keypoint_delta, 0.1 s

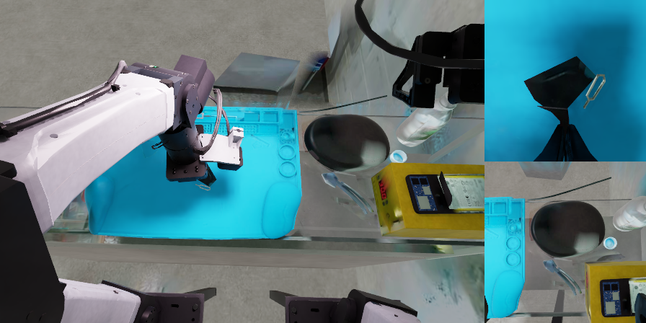R 235 247 205, 0 89 46, 100 2 -4, 98. L -100 499 207, -1 100 0, 9 0 -100, 4. Camera 550, 0 91 41, 100 0 0

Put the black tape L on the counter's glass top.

R500500500 L462500509502500505500500496
